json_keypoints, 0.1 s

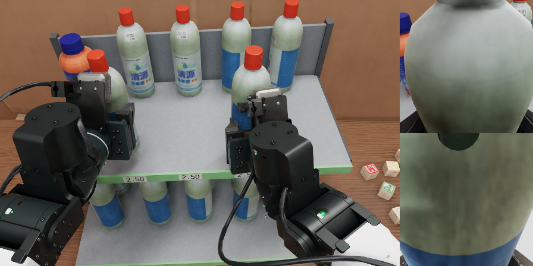R 403 -41 365, 96 18 -22, 19 -98 0, 57. L 393 186 408, 97 -5 -22, -6 -100 0, 58. Camera -9 8 793, 67 6 -74, 4 -100 -5
{"right": {"points": [287.8, -63.4, 391.3, 395.6, -3.4, 365.2, 410.1, -79.3, 365.3]}, "left": {"points": [275.8, 192.7, 435.0, 390.4, 147.4, 408.1, 394.8, 225.0, 408.4]}}

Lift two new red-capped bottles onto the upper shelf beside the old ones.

{"right": {"points": [354.3, -64.0, 418.0, 467.5, -22.2, 404.5, 474.8, -58.4, 403.8]}, "left": {"points": [341.7, 194.8, 453.8, 458.1, 164.8, 437.3, 461.8, 201.6, 437.3]}}
